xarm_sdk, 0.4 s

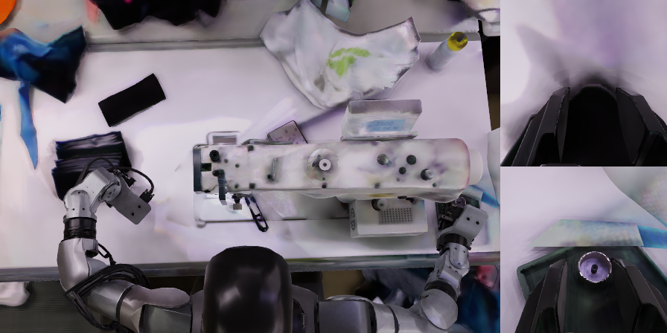R 208 -467 15, 79 -35 -50, -41 -91 0, 32. L 232 297 15, -1 0 -100, -76 65 1, 36. Camera 125 8 1104, 15 0 -99, 0 -100 0
right.set_servo_cartesian([207.8, -467.1, 14.8, -179.9, -60.0, -24.1])
right.set_gripper_position(328)
left.set_servo_cartesian([232.2, 296.7, 15.5, 179.5, -0.4, -130.9])
left.set_gripper_position(372)

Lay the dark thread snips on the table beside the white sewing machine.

right.set_servo_cartesian([185.9, -450.1, 67.7, -187.0, -63.0, -8.4])
right.set_gripper_position(373)
left.set_servo_cartesian([205.2, 278.7, 33.7, 180.2, -2.5, -124.5])
